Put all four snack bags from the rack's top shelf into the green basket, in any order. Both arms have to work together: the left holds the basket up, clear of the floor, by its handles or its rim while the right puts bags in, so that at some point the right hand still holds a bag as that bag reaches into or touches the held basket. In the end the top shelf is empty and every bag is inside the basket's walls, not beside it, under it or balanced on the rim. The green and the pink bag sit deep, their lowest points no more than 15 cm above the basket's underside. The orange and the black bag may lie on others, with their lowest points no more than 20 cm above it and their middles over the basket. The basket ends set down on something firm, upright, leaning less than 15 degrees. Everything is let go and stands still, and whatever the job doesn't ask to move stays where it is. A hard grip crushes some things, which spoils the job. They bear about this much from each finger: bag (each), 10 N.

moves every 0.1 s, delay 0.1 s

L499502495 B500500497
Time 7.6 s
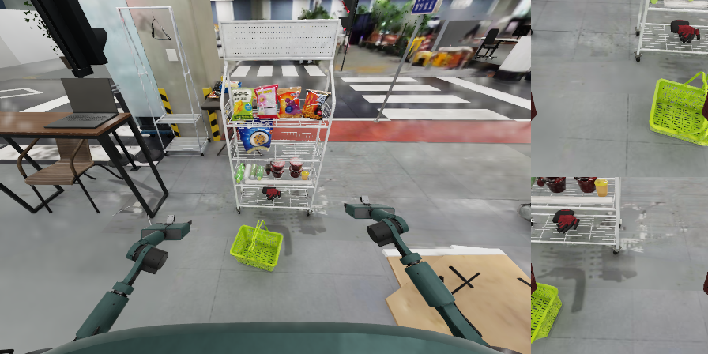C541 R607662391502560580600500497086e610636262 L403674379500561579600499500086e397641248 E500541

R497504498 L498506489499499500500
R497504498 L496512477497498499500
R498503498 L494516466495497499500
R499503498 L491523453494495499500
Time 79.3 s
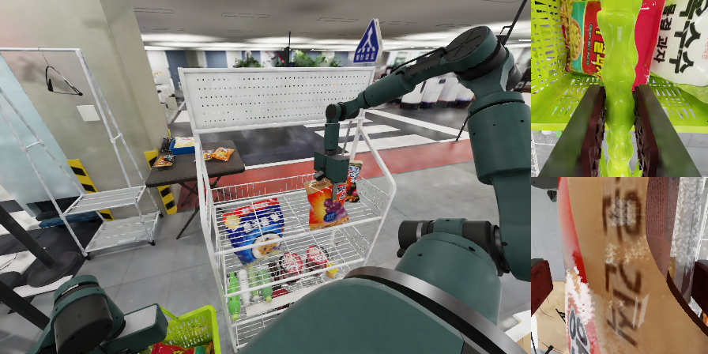C531 R556602384504598482476519595067e594498346 L423650287500600500406500465013e393617233 E461532

R500500502500500500493
R500500501500500500493
R500500500500500500493
R500500500500500500493
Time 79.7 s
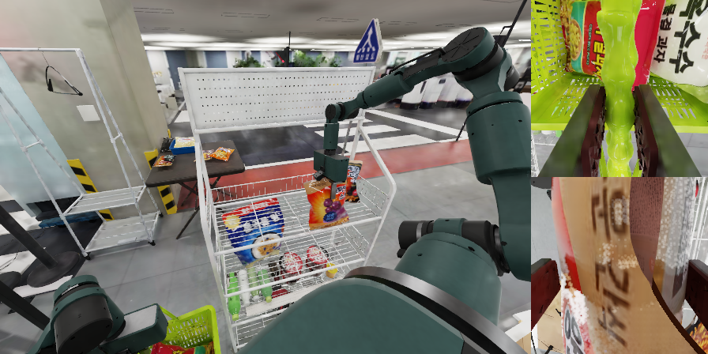C531 R556603385504598482476519595059e593498346 L423650287500600500406500465013e393617233 E461532

R500500500500500500493
R500500500500500500493
R500500500500500500493
R500500500500500500493
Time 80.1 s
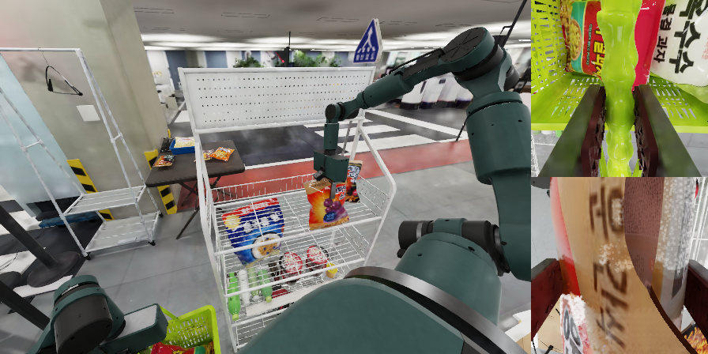C531 R556603385504598481476519595056e593498346 L423650287500600500406500465013e393617233 E461532

R500500500500500500495
R500500500500500500514
R500500500500500500506
hold
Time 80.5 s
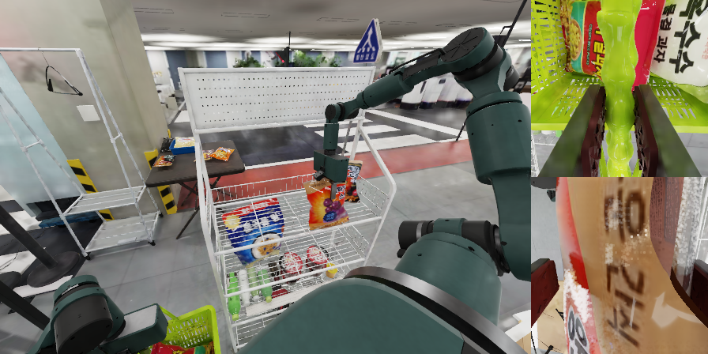C531 R556603385504598482476519595065e593498346 L423650287500600500406500465013e393617233 E461532

hold
hold
hold
hold
R499502502503500501509
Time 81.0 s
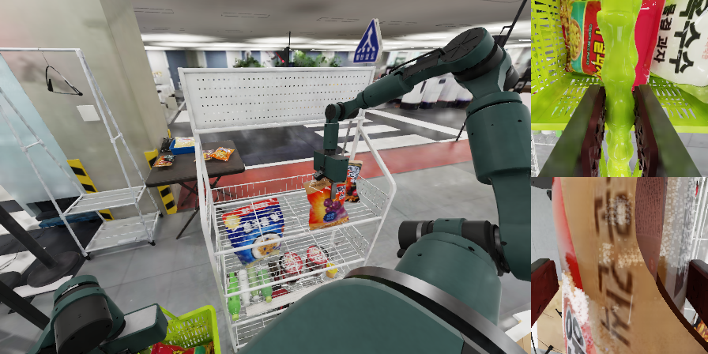C531 R556603385504598482476519595063e594498346 L423650287500600500406500465013e393617233 E461532

R499505504505500502509
R499507504506500502519
R499507504507500502515
R501504497503500501505
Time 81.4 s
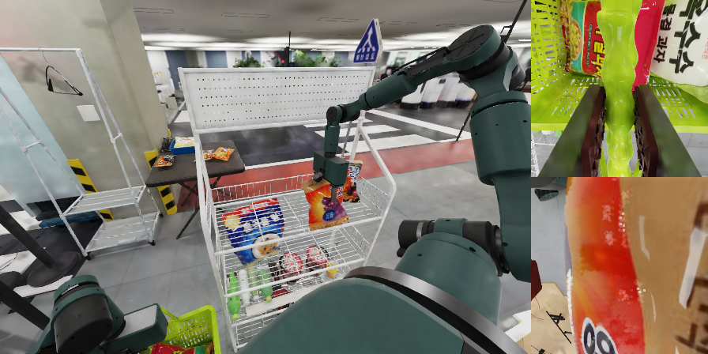C531 R556605386503599488475512596083e595498345 L423650287500600500406500465013e393617233 E461532

R502500491499500500500
R502496491496500499495
R502494493495500498495
R502494494495501498493
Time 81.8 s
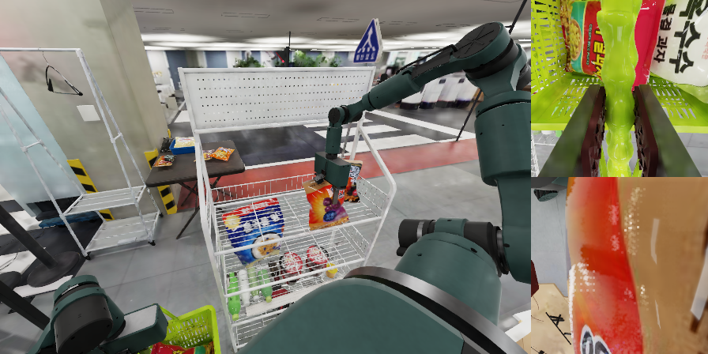C531 R556604383503599486476515596083e596497344 L423650287500600500406500465013e393617233 E461532

R501494496496500499493
R500496500498500500493
R500499503499500500493
R500501503500500500493
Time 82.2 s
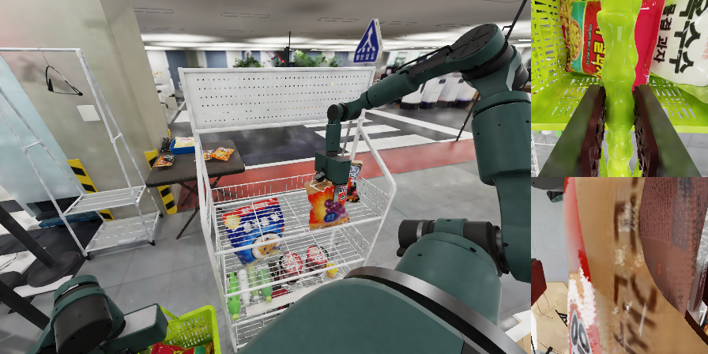C531 R557603383504598482476518595074e595497345 L423650287500600500406500465013e393617233 E461532

R499501503500500500493
R499500502500500500493
R500500501500500500493
R500500501500500500493
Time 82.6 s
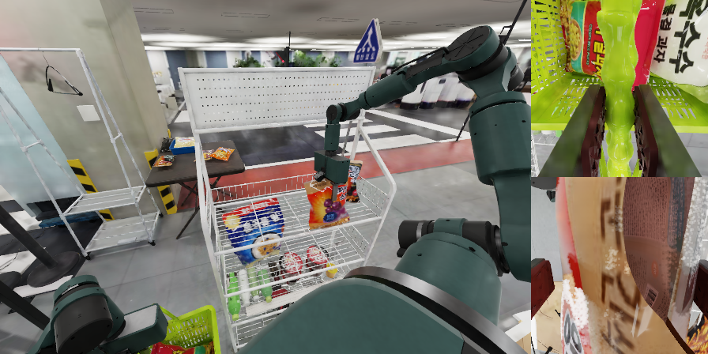C531 R556603384504598482476518595065e594498345 L423650287500600500406500465013e393617233 E461532

R499500502500500500493
R500500501500500500493
R500500500500500500493
R500500500500500500493
